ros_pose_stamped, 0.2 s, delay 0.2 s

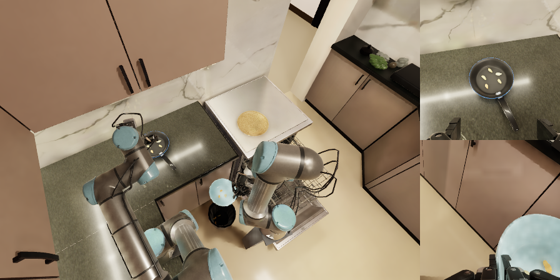R 204 -148 667, -46 52 -72, 45 84 32, 9. L 388 287 1133, 47 5 -88, 14 -99 2, 88. Camera -149 75 1960, 52 -10 -85, -18 -98 0
right_pose: {position: {x: 0.2035, y: -0.1484, z: 0.6670}, orientation: {x: -0.170, y: -0.911, z: -0.231, w: 0.295}}
right_gripper: {position: 0.0090}
left_pose: {position: {x: 0.3876, y: 0.2867, z: 1.1328}, orientation: {x: -0.968, y: -0.068, z: -0.242, w: 0.008}}
left_gripper: {position: 0.0876}

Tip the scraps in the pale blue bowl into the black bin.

right_pose: {position: {x: 0.2076, y: -0.1538, z: 0.6129}, orientation: {x: -0.188, y: -0.932, z: -0.135, w: 0.278}}
right_gripper: {position: 0.0000}
